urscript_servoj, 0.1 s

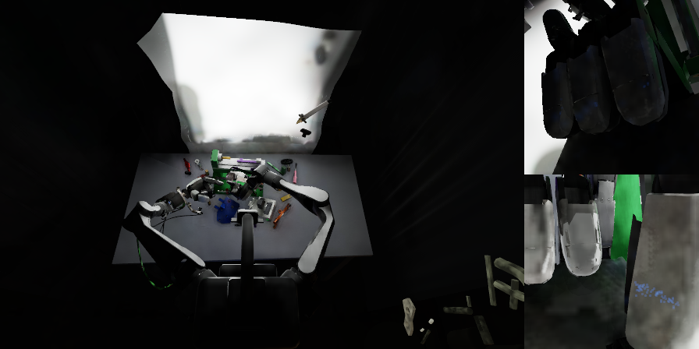R joints -17 -95 90 8 -58 96, 494 107 125, 79 56 -24, 32 -6 95, 23, tips 40 99 68, 43 50 73, 26 76 4, 40 74 -8, 53 73 -26. L joints 65 -68 90 -163 66 115, 395 160 183, -8 -71 70, 85 -42 -33, 89, tips 30 -133 73, 32 -18 78, 20 -73 12, 33 -72 -2, 47 -71 -16. Camera -172 -18 1301, 51 -3 -86, -1 -100 2
servoj([-0.2886, -1.6546, 1.5638, 0.1430, -1.0036, 1.6758]) # right
rq_move(193) # right
set_thumb([0.040, 0.099, 0.068]) # right
set_index([0.043, 0.050, 0.073]) # right
set_middle([0.026, 0.076, 0.004]) # right
set_ring([0.040, 0.074, -0.008]) # right
set_little([0.053, 0.073, -0.026]) # right
servoj([1.1285, -1.1891, 1.5704, -2.8398, 1.1580, 2.0033]) # left
rq_move(14) # left
set_thumb([0.030, -0.133, 0.073]) # left
set_index([0.032, -0.018, 0.078]) # left
set_middle([0.020, -0.073, 0.012]) # left
set_ring([0.033, -0.072, -0.002]) # left
set_little([0.047, -0.071, -0.016]) # left

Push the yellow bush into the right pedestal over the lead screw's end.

servoj([-0.3227, -1.5744, 1.5096, 0.1896, -0.8912, 1.4871]) # right
rq_move(169) # right
set_thumb([0.040, 0.100, 0.068]) # right
set_index([0.043, 0.049, 0.073]) # right
rq_move(0) # left
set_thumb([0.031, -0.132, 0.073]) # left
